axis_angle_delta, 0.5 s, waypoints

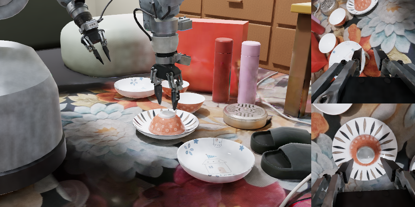R 350 -99 86, 5 0 -100, 25 -97 1, 62. L 280 241 149, 23 -63 -74, -96 -3 -27, 26. Camera -91 -918 444, 41 84 -36, 90 -44 0

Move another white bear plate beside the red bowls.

right position: -0.2 0.4 4.2; rotation: 0.75 -0.26 0.61 0.5; gripper: 6.3
left position: 1.4 5.7 -5.8; rotation: 0.80 -0.54 -0.25 33.8; gripper: 3.1
